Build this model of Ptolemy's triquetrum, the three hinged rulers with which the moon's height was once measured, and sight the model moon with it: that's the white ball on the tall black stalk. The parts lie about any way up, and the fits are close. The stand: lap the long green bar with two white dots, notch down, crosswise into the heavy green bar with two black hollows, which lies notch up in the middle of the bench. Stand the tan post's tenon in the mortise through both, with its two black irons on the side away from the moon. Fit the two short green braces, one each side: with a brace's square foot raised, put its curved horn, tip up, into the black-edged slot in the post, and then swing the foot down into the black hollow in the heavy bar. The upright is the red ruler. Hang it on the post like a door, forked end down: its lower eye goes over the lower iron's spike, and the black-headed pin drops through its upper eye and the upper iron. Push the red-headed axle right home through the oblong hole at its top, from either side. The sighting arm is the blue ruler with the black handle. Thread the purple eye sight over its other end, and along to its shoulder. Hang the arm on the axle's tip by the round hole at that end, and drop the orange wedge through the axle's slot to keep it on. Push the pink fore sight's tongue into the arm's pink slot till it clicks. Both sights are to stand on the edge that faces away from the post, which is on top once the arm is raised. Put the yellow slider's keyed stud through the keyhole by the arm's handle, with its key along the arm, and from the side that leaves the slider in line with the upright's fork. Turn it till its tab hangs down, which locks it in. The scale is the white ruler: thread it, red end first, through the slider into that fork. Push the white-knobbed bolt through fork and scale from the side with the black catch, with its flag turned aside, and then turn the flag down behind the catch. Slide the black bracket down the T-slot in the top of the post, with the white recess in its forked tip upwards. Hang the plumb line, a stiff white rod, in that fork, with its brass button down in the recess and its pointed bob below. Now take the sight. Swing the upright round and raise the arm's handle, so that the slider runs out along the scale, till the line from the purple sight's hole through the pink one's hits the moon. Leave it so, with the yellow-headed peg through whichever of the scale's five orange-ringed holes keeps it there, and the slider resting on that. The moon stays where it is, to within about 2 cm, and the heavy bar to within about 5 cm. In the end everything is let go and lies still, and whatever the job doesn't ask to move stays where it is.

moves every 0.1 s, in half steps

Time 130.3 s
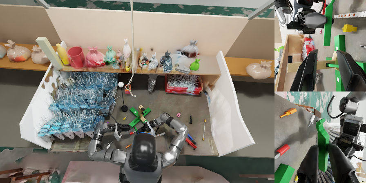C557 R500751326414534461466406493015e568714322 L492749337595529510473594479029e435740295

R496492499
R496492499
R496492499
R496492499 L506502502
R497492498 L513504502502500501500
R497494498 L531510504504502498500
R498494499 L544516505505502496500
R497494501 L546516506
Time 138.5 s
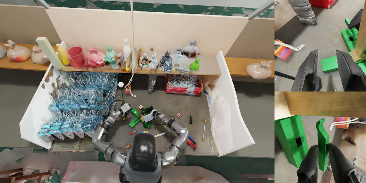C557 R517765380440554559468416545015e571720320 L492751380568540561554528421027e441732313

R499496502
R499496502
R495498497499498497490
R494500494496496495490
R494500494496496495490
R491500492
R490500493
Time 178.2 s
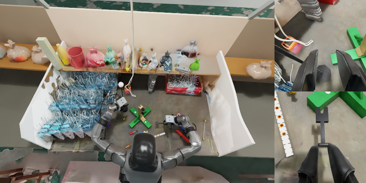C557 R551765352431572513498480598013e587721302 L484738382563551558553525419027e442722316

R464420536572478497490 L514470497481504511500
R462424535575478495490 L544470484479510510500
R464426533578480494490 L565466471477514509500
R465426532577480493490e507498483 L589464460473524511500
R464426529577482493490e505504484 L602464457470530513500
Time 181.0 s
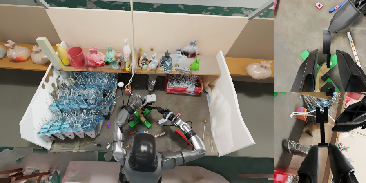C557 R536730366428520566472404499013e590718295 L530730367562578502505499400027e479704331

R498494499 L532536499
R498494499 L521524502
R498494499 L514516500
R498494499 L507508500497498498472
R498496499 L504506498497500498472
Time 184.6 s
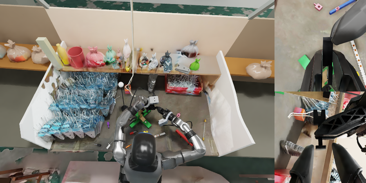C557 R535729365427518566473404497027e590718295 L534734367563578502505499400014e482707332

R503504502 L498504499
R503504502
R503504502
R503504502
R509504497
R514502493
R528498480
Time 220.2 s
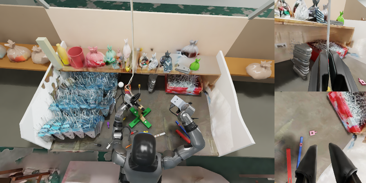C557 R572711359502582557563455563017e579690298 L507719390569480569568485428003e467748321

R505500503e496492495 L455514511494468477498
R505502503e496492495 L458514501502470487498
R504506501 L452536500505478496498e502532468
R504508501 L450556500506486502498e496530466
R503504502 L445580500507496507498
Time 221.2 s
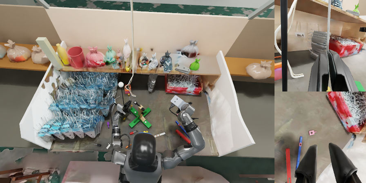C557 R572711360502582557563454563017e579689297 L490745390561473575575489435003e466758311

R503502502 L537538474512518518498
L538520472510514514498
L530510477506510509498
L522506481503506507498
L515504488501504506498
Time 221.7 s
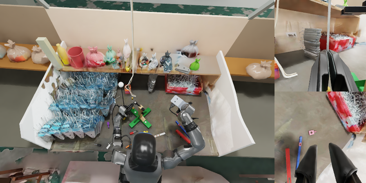C557 R572711360503582557563454563017e579689297 L496749386569473567570499428003e467759310

L513504492499504504498
L509506494
L509506494
L508508496
L508508496
L508508496
L508508496
L508508496
L508506496
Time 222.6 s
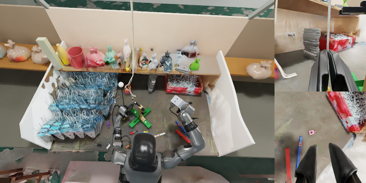C557 R572711360503582557563454563017e579689297 L496749386569473567570499428003e467759310

L508506496
L509506494
L509506494
L509506494
L508508496
L508508496
L508508496
L508506496
L508506496
L505506496
L505504496
L505504496
L505504496
L505504496
L505506496
L505506496
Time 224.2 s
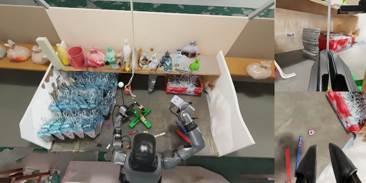C557 R572711360503582557563454563017e579689297 L497749385569473567569499428003e467759310

L502504497
L502504497
R489502498500496500500 L502504497
R479502498499494502500 L502502497
R451504499499486504500 L502502497
R426506499501480506500 L501504498
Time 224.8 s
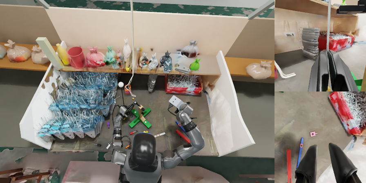C557 R568712360500582557560454566017e577689299 L497749385570474567569499428003e467759310

R394508497500472507500 L501504498
R372510494499468509500 L501504498
R358510490499464509500
R356510486501462510500
R365508483502464511500
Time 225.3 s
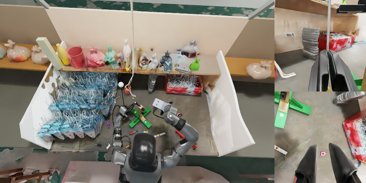C557 R539716359484583554543457579017e571688306 L497749385570474567569499428003e467759310

R376506481504468512500
R395502481505474511500
R408500483504478508500
R430498487504482508500
R444498490503486507500
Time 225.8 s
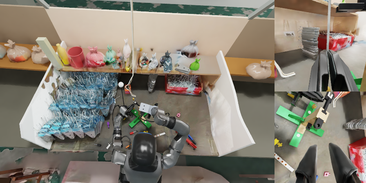C557 R519718356471581551529456585017e563689314 L497749385570474567569500428003e467759310

R464496493503492507500
R476494493501494506500
R491494496e501488491
R497494498e503486488
hold
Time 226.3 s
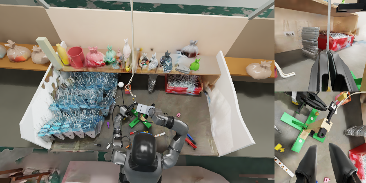C557 R514718355467580550526456586017e561689315 L497749385570474567569500428003e467759310

hold
R501494498
R503494499
R500496500
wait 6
L502502497
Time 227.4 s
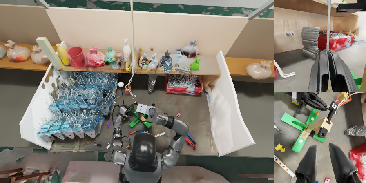C557 R514718355466580550526457586017e561689314 L497749385570474567569500427003e467759309

L506506492
L508504491
L509500494
L509498494
L509500494
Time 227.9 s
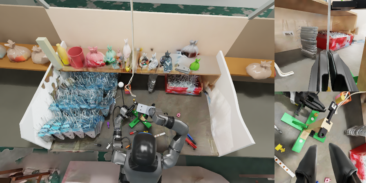C557 R514718355466580550526457586017e561689314 L498750383570475566569500427003e467760308

L509500494
L508500496
L508500496
L508500496
L510500492
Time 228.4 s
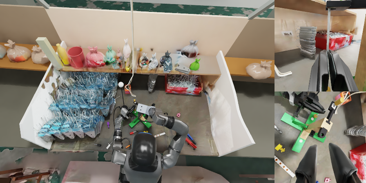C557 R514718355466580550526457586017e561689314 L499750382570474566569500427003e467761307

L511500491
L510500492
L507500497
hold
hold
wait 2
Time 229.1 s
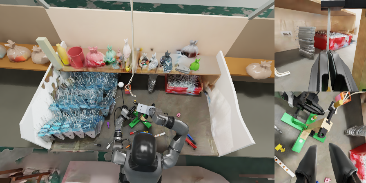C557 R514718355466580550526457586017e561689314 L500750381570474566569500427003e467761306

hold
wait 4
L500502500501500498497
L499504502
L497504501
hold
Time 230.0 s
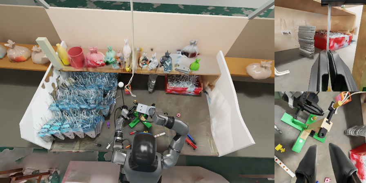C557 R514718355466580550526457586017e561689314 L500751381570474567569500427003e468761306

hold
L499500502
L499502502
hold
L497500501
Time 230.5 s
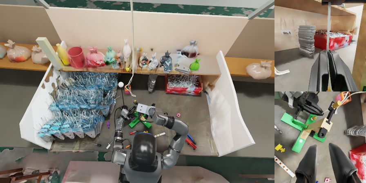C557 R514718355466580550526457586017e561688314 L500752381570474567569499428003e468761306

L499500502
hold
L499500502
hold
L500502500
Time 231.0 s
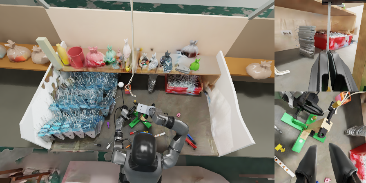C557 R514718355466580550526457586017e561688314 L500752381570473567569500428003e468761306

hold
L501502498
L500502500
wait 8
L500502500500500500522
L500502500500500500522
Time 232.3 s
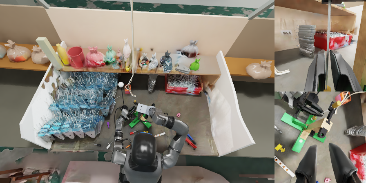C557 R514718355466580550526457586017e561688314 L500752381570474567569500428009e468761306

L500500500500500500515
hold
hold
hold
hold
R510506499498502499528 L491500492
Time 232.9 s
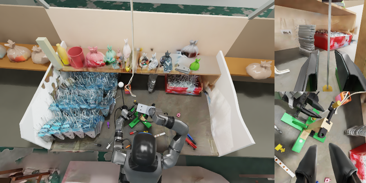C557 R514718356466579550527457586024e561689314 L500753381570474567569500428023e468761305

R518510498495502497528 L483504486
R540528493486506493515 L468510472
R560544492479510488500 L458510462
R588560486469518485500 L450494460507494493520
R605574479463524480500e537504477 L447476465512488486520
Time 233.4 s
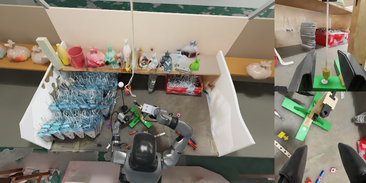C557 R526725354474587542532467589045e567690312 L493755374569473568570500429037e465763299

R618584470459528478500e537506477 L431444466521476476511
R620590464456528476500 L418424468525468466500
R621592458456530476500 L407402470532460459500
R626588458459532475500 L403394472536458457500
R624586455459534475500 L403392472538456453500
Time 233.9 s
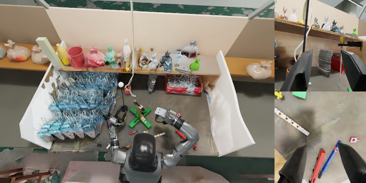C557 R553742346496598517550488586045e575692307 L475737369539443573585492448043e467766292

R622582453460532474500 L403396472538456453500
R615574454464530474500 L408400473539458452500
R606568455468528476500 L409406471538460453500
R591558460473524480500 L413416469539460452500
R582548463476520482500 L414422467538462450500
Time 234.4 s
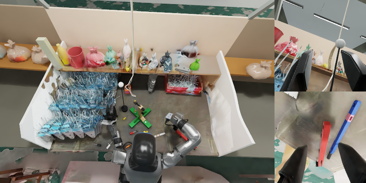C557 R575757337513599492566497575045e579697306 L455714363491418556591470472043e474765299

R566536469483516486500 L419432463538464450500
R554530473483514489500 L423442461535464451500
R535522480488510492500 L428456457534466448500
R526516486492506494500 L433468456531468449500
R514510490495502497500 L438486452528470447500
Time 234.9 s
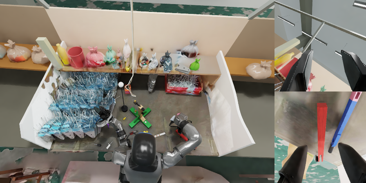C557 R584762333517597484572499569045e580700306 L437702353444420522578440482043e482759311

R509506494 L443494448528472444500
R504504493 L450506441528474444500
R504504493 L456512435529474445500
R504504493 L463520432528476444500
R504504493 L468526433529478442500
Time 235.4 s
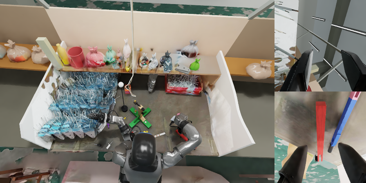C557 R584762333517597484572499569045e580700306 L425704339412454491547415478043e489750319

R503504495 L475532433529478442500
R502504494 L479536434530480443500
R502502494 L485540435529480445500e512458525
R502502494 L489542437532482444500e506456523
R501502496 L494544441534482446500
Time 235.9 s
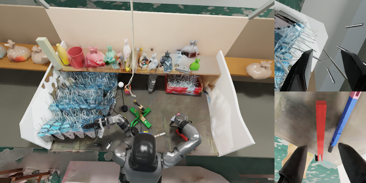C557 R585762333518597483572499569045e580700306 L419715323405504470509409459043e493739325

R501502496 L499546444534484446500
R502502497 L504552447534486446500
R502502497 L508554452534486446500
R501502496 L513562463535488447500
R501502496 L517566471535488447500
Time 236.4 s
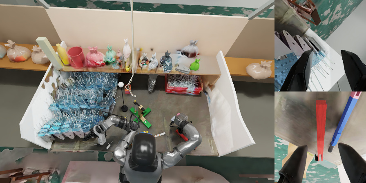C557 R585762333518597483572499569045e580700306 L421729311423555467479430432043e492726330

L522572481537488448500
L524574489537488448500
Re492492504 L528580502539488449500
Re492492504 L529584510539486449500
R499502497 L528582519537484455500
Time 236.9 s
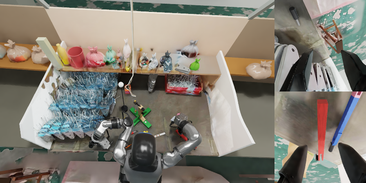C557 R585762332518597482572499569045e580699306 L428749307459589480468466411043e485718333

L527578525535484458500
L522566532530486465500
L518558531527488470500
L511542527522492478500
L506532523517494485500
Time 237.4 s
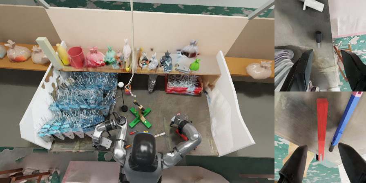C557 R585762332518597482572500569045e580699306 L435764311487599497476493403043e478717333

L500520519511496491500e484486499
L497514515509498494500e486482500
L492504512
L488498507
L486492507501504506500
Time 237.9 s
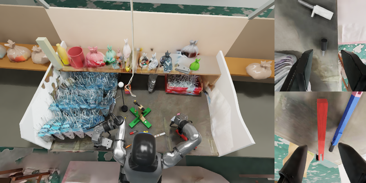C557 R585762332518597482572500569045e580699306 L437767312494600501479500402043e475715333

L486492507500504507500
L486492507500504507500
L486492507500504507500
L485492504500504507500
L485492504501504506500
L487492506501504506500
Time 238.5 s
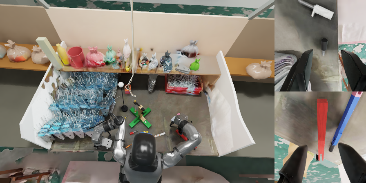C557 R585762332518597482572500569045e580699306 L436767312494600501479500402043e475715333

L486492507500504507500
L486490507500504507500
L486490507500502507500
L485490504500502507500
L484490506500504507500
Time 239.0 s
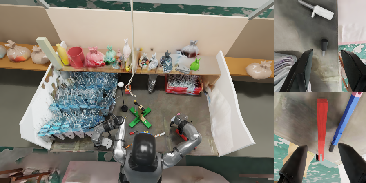C557 R585762332518597482572500569045e580699306 L437767312494600501479500402043e475715333

L484490506500504507500
L484490506500504507500
L484492506502504508500
L484492506502504508500
L484490506500504507500
L485490504500504507500
L485490504500504507500
L485490504500502507500
L484490506500502507500
L484490506500504507500
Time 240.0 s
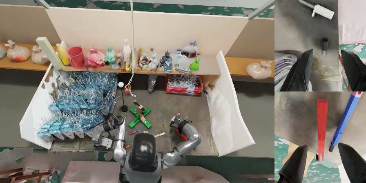C557 R585762332518597482572500569045e580699306 L437767313494600502478500402043e475715333

L484492506501504506500
R502512497 L481502507502504508500
R503524495 L478514507502504508500
R506546492 L472534510501506510500
R507560490 L470548513502506511500
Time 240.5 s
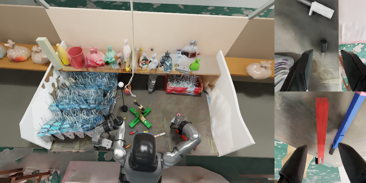C557 R586768331519596481572499569045e580701307 L435772312492600501479499402043e474720333

R506562492 L471552515503506509500
R506556494 L477550516504506508500
R506540499 L483536515503504507500
R502528501 L486522514503504507500
R499514502502500501460 L485508512502504504460
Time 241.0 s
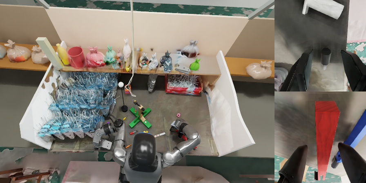C557 R588778330519596482572499569038e582707308 L433782313490599502478500403036e474728332

R497506501500500500460 L485500509501504506460
R498502499500502500470 L486496507501504506471
R499502497500502500485 L487494506501504506487
R499502497499502502485 L488494504499504504487
R499502497499500502485 L488494504498504506487
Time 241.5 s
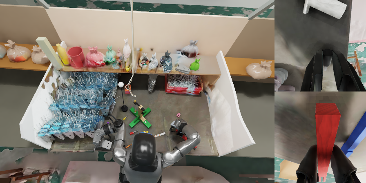C557 R588778330519597482572499569016e582707308 L433782314490600502478500403014e474729332

L488494504499504504490
L488494504499504504490
L488494504499504504490
L487494506499504504490
L487494506499504504490
L487494506499504504490
L488494504498504506490
L488494504498504506490
L488494504501502506490
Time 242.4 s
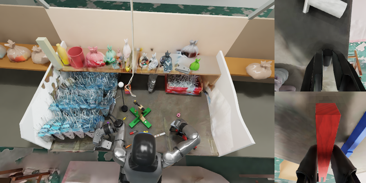C557 R588778330519597482572499569016e582707308 L433782314490599502477500403014e474729332

L488494504
L489494502
L489494502
L491494503
L489494502
L491494503
L491494503
L491494503
L491494503
L489494502
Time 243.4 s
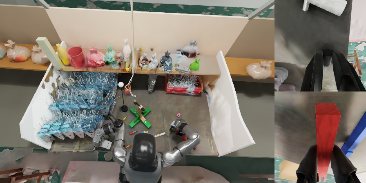C557 R588778330519597482572499569016e582707308 L432782314490599502477500403013e474729332

L492496502
L494496501
L493496503
L493496503
L493496503
L493496503
R501490498 L492486502
R501480498 L492478504499504504490
R502460501 L490458501498504506490
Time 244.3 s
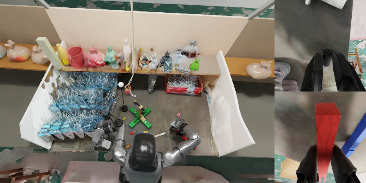C557 R587776330517597481572501569016e582706307 L431779315487599503476500403013e474727332

R499446504503500499490 L489444495496504507490
R481438514506496509490 L483436482490504515490
R464436522509494518490 L478436468483506522490
R436438539516486534490 L469432460478508533490
R415438549521482548490 L462428460477510538490
